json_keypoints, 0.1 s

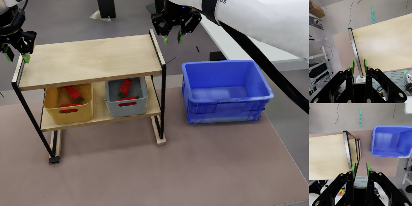R 557 -168 401, 25 2 -97, 0 -100 -2, 39. L 530 265 408, 27 8 -96, -15 -98 -12, 37. Camera -69 -11 806, 68 -11 -73, -16 -99 0
{"right": {"points": [527.6, -170.2, 517.5, 557.0, -138.3, 401.8, 557.1, -197.4, 400.6]}, "left": {"points": [497.8, 255.5, 523.7, 525.5, 236.4, 405.0, 534.0, 292.8, 411.8]}}

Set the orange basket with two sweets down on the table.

{"right": {"points": [519.8, -198.8, 509.9, 545.8, -167.8, 393.3, 544.8, -226.0, 392.1]}, "left": {"points": [473.2, 243.0, 520.9, 503.9, 229.5, 402.1, 519.2, 283.7, 413.8]}}
